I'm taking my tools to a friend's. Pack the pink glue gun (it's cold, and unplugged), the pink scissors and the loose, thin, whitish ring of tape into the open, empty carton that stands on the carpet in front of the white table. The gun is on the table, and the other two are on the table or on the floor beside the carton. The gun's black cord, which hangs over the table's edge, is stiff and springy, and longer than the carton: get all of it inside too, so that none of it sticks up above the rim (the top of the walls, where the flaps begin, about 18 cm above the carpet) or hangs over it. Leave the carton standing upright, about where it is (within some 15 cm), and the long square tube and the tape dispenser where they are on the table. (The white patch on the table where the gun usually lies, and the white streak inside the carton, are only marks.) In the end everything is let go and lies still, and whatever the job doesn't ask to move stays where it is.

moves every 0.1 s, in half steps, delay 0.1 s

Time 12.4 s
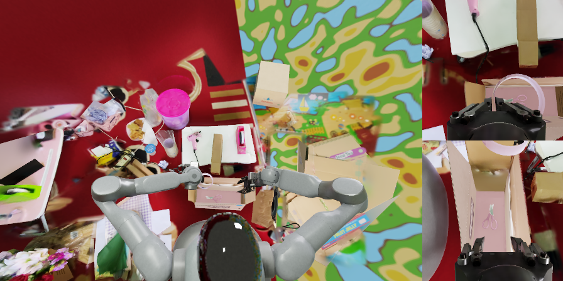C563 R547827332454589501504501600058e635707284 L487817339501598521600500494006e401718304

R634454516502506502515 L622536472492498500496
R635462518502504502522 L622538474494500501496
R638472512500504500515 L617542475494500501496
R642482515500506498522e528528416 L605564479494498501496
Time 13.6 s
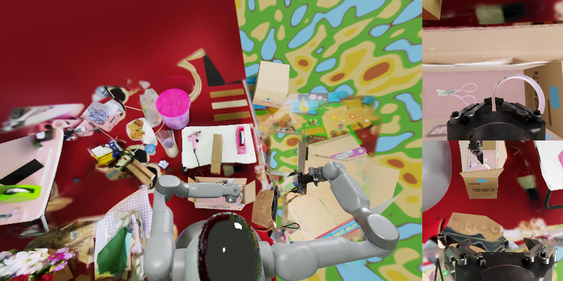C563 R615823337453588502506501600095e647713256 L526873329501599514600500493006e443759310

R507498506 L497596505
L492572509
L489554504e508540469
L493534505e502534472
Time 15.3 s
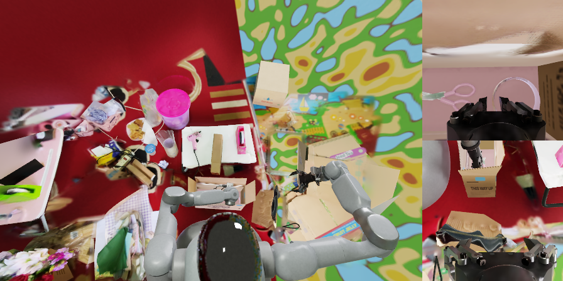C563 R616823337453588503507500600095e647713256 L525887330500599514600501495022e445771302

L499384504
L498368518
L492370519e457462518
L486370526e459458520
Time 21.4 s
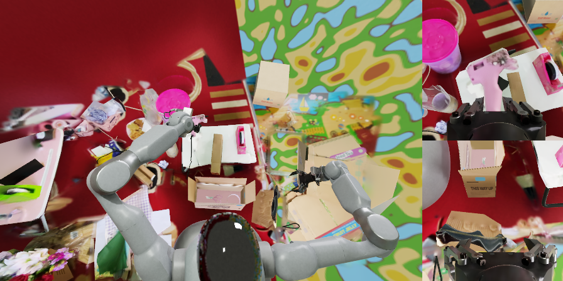C563 R616823337453588503507500600095e647713256 L476758397511590542596500474033e420660294

L505460477500512502490
L512462470498516502490
L515464466497520504490
L524464454499528504490
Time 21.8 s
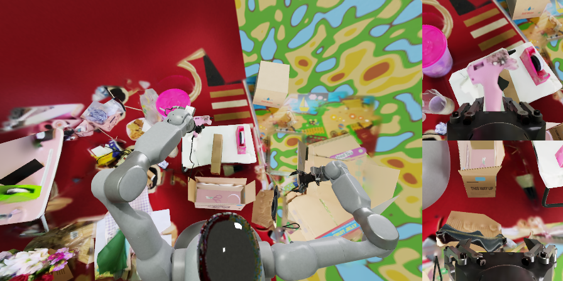C563 R616823337453588503507500600095e647713256 L481751390516591538592501460033e434645286

L535468440498534502490
L554480419494542499490
L564490407494550499490
L577496397495556493490
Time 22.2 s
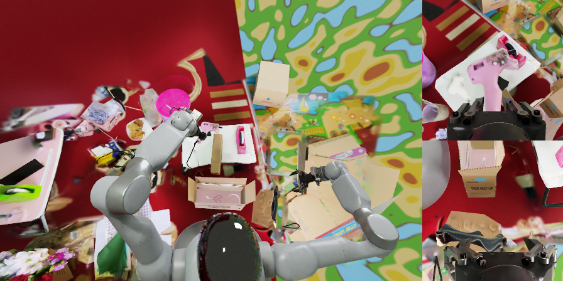C563 R616823337453588503507500600095e647713256 L491747374525593528574501433033e437640279

L583498395496558491490e484492478
L582500390498558489490e492492480
L578502392500560488490
L578502390501558486490
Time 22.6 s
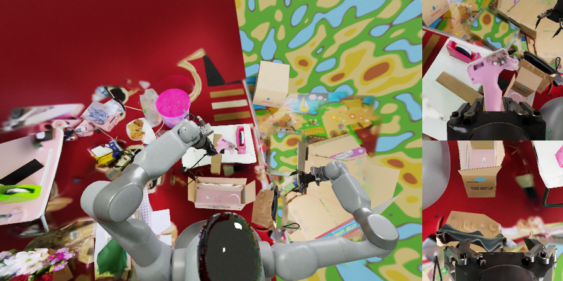C563 R616823337453588503507500600095e647713256 L508747352540591513537497407033e432639276

L578502392503556484490
L567502402503548484490
L554502417503538484490e460522514
L536502446502526488490e464524517
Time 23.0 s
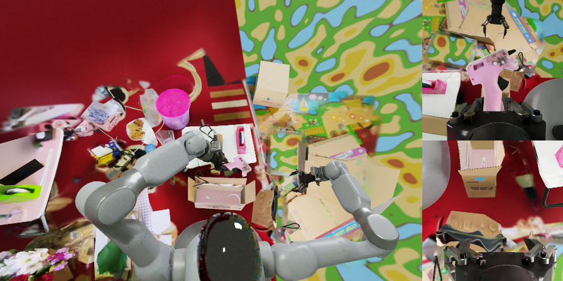C563 R616823337453588503507500600095e647713256 L522748332552585499499500400033e427641276

L526500465500516492490
L512498484499506496490
L504498493
hold
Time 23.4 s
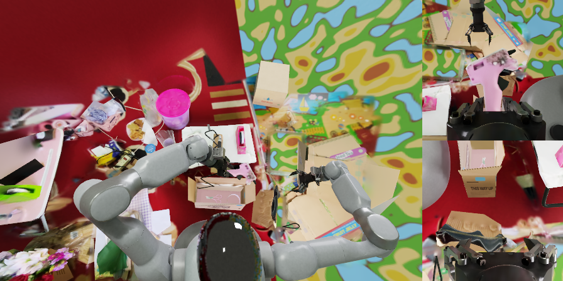C563 R616823337453588503507500600095e647713256 L524748329554584497494500400033e424643278

hold
hold
hold
hold
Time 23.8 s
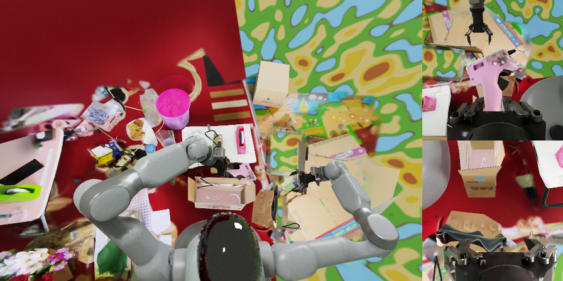C563 R616823337453588503507500600095e647713256 L525748329554584497494500400033e424643278

hold
hold
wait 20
L513522499499500494490
L525546499500500488490
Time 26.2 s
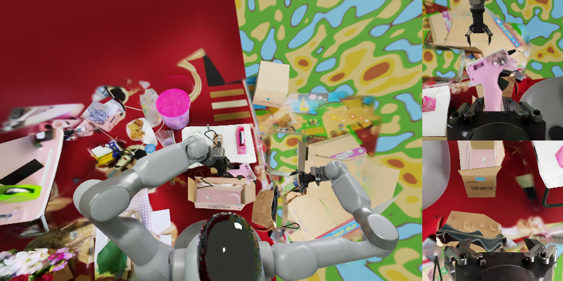C563 R616823337453588503507500600095e647713256 L526748330556583498495501400033e423646280

L537578491497502483490
L545592489496502479490e480574584
L546602487495502476490e479592592
L554598487495502474490
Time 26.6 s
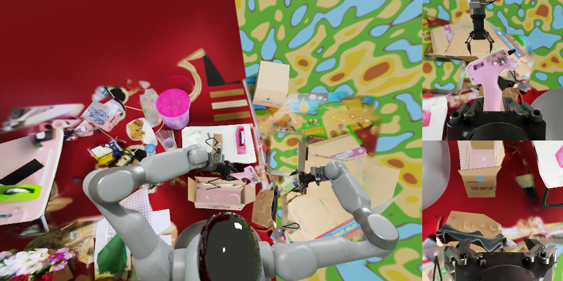C563 R616823337453588503507500600095e647713256 L535766329569573496494501400033e422658293

L553598489495500476490
L551600490497502477490e504614578
L548602496497502477490e503628572
L552596496497500475490
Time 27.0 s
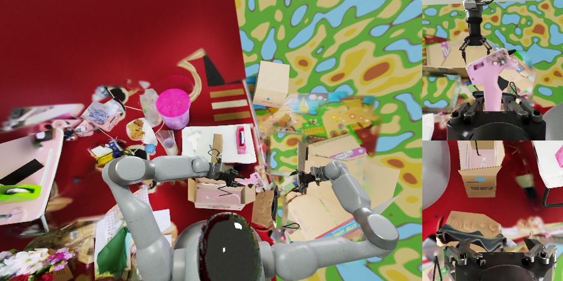C563 R616823337453588503507500600095e647713256 L545786327581559494493499400033e423679309

L541600500498498481490
L529608498497500485490
L512612502500500492490e503622523
L499614504e496616511
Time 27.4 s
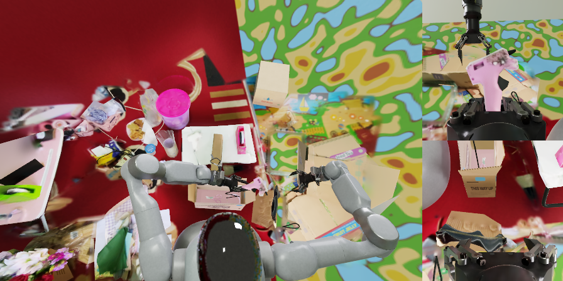C563 R616823337453588503507500600095e647713256 L551808326587550493492500400033e426702318

L478602510500498502490
L459596510501498506490
L437590509501498513490
L423582506501500515490e466536485
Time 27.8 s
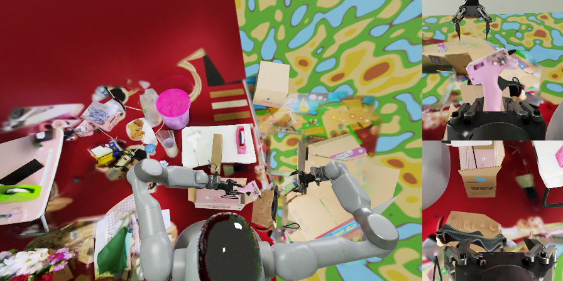C563 R616823337453588503507500600095e647713256 L543828327584553494493499400033e424717318

L423580508503500517490e462536484
L427582509501498516490
L438586505503500517490
L438598505502500521490
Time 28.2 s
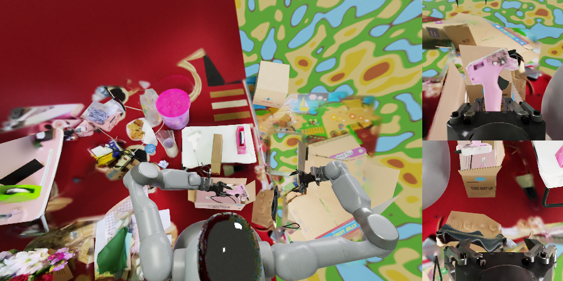C563 R616823337453588503507500600095e647713256 L526847328576565495493500400033e421724316

L453604502501500523490
L463606502503500523490e517554497
L479610502505500526490e523564497
L493608503506498528490
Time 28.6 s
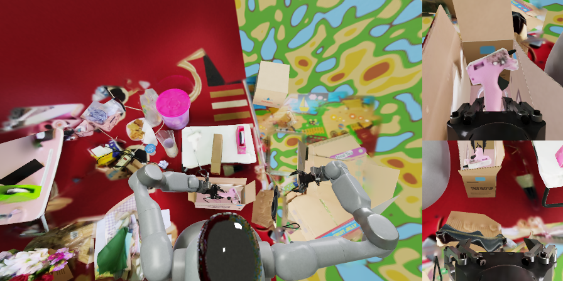C563 R616823337453588503507500600095e647713256 L518867328564576496494500400033e425732316

L509592504507500526490
L512582500505500526490e546556497
L508564502506498522490e530550492
L512542500503498517490
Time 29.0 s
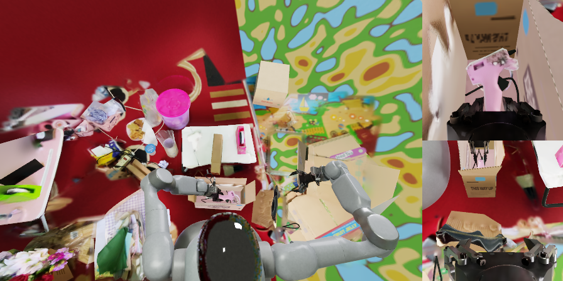C563 R616823337453588503507500600095e647713256 L519884328549587500494503400033e434742316

L512526502501500513490
L512518502502500509490e510524492
L504512501e498520491
L504504499
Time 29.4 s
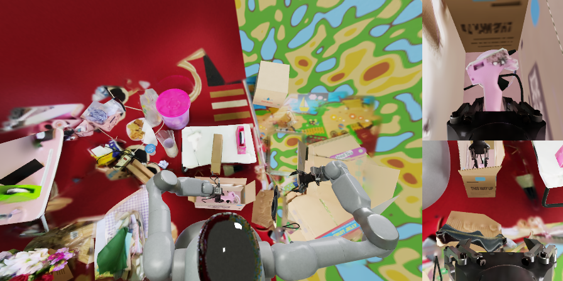C563 R616823337453588503507500600095e647713256 L520889328542591500494503400033e437746316

hold
hold
hold
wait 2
L500500498500502500518
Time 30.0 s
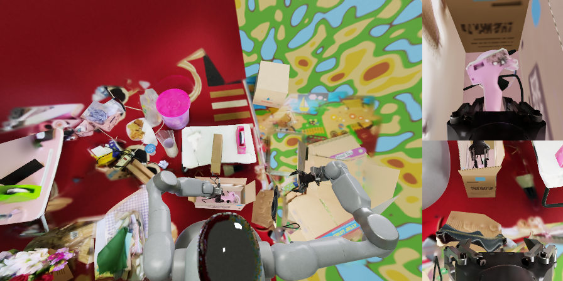C563 R616823337453588503507500600095e647713256 L520889329543591501494503400034e437747315

L500500498500502500518
L502500500500500500515
L502500500500500500505e488512491
L502474500e471498494
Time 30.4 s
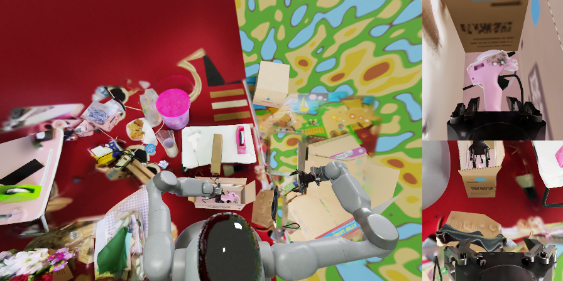C563 R616823337453588503507500600095e647713256 L520888329542591500494504400050e434745315

L498448500
L498408502
L494384499500500500500
L478376499499502504500e429426496
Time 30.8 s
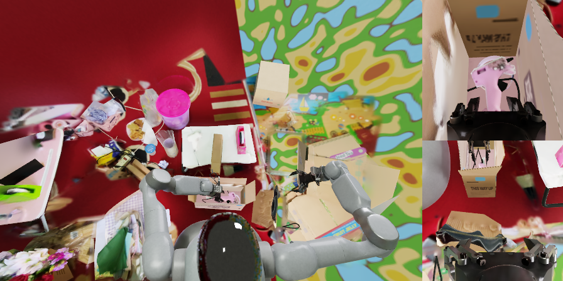C563 R616823337453588503507500600095e647713256 L518873330541591501495503400050e427737315

L464376497499502506500e425426486
L451380500499500506500
L445382499498502508500
L441384500500502508516
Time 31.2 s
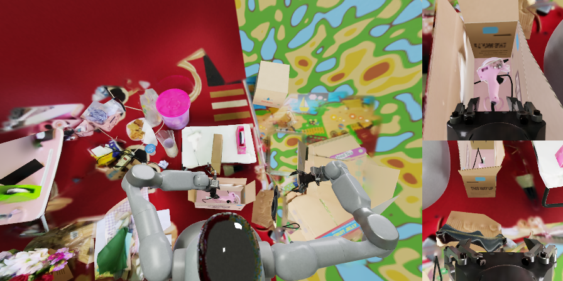C563 R616823337453588503507500600095e647713256 L506845330535594500495502400052e412717312

L439386500500502508516
L437388497500500510527
L438388501500500510520e465396460
L449406502500502508523e481402465
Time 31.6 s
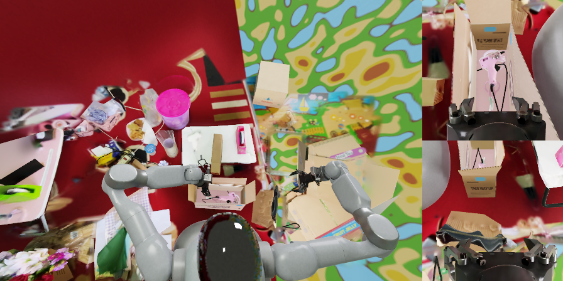C563 R616823337453588503507500600095e647713256 L495825330530596499495500400079e404702306

L452422504501502506514
L468450497499500504512
L479468502501500504506e507452487
L490486498e513464497
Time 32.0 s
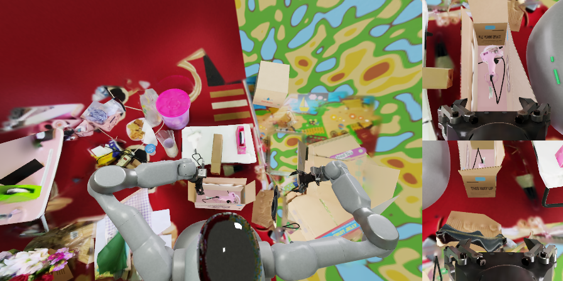C563 R616823337453588503507500600095e647713256 L488814331527596498495499400096e402689301

L495496503
hold
hold
hold
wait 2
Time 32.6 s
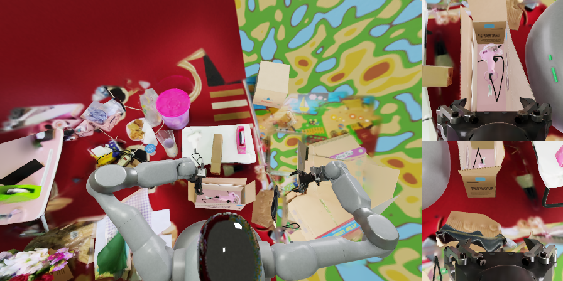C563 R616823337453588503507500600095e647713256 L487813331526597499495500400096e403685301

hold
hold
hold
hold
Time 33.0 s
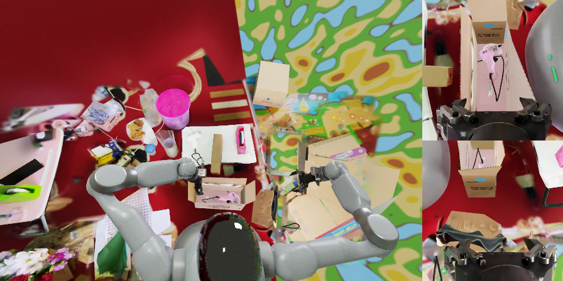C563 R616823337453588503507500600095e647713256 L487813331526597499494500400096e403686301

hold
hold
hold
hold
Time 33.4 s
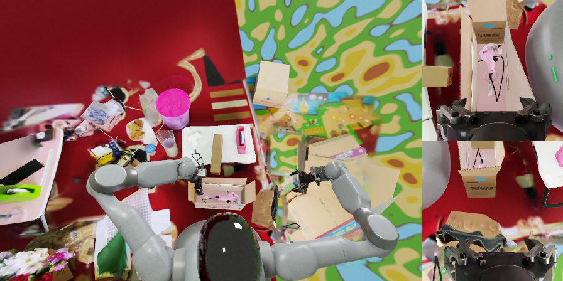C563 R616823337453588503507500600095e647713256 L487813331526597499494500400096e403686301

done
